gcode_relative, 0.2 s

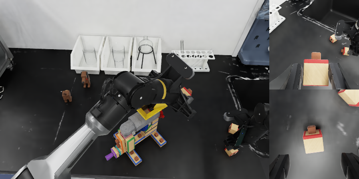R 333 -348 81, 4 -1 -100, 35 -94 2, 60. L 352 -94 341, 48 -64 -60, -82 -57 -4, 31. Camera -1 24 766, 65 3 -76, 5 -100 0

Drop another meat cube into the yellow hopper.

T1 G91 G1 X1.5 Y3.3 Z-8.3 A-0.3 B1.2 C1.3 S59.7
T2 G91 G1 X10.2 Y23.5 Z11.9 A-0.1 B-0.3 C1.7 S0.0
